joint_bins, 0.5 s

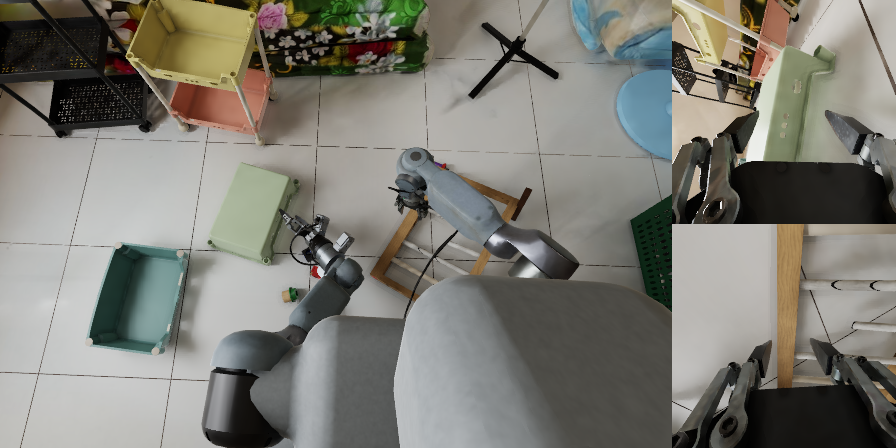R joints -23 76 -33 63 128 -22 87, 435 -106 87, -12 -15 -98, -41 -89 19, 56. L joints 66 -83 3 -62 5 34 -64, 423 286 80, 68 67 -30, 6 -46 -88, 88. Camera 75 114 1201, 28 1 -96, 6 -100 0

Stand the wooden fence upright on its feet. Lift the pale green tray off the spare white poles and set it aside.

144 138 107 104 151 146 127 141 115 122 137 158 119 126 108 219
